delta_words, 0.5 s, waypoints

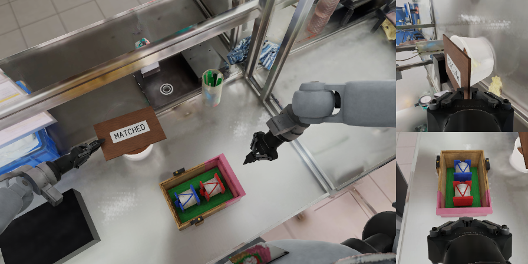R 146 838 264, -44 87 -23, -45 0 89, 0. L -322 882 353, 58 44 69, -42 88 -21, 13. Camera 988, 0 91 40, 100 0 0

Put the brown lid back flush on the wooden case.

R right 0 tipaway 0 L right 18 up 54 away 5 tipaway 0 close 13
